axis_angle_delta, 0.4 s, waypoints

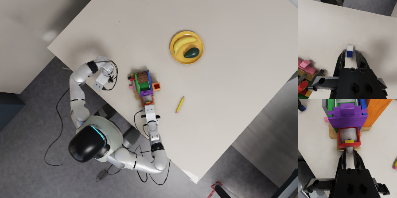R 267 -65 42, 41 58 -70, 81 -58 -1, 18. L 209 224 16, -27 -3 -96, -14 99 0, 27. Camera 266 -65 1327, 3 3 -100, 71 -70 0

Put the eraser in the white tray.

right position: 0.0 0.0 0.0; rotation: 0.29 -0.01 0.96 0.1; gripper: 0.0
left position: 0.1 -0.1 -0.3; rotation: 0.19 -0.98 -0.01 0.6; gripper: 0.0
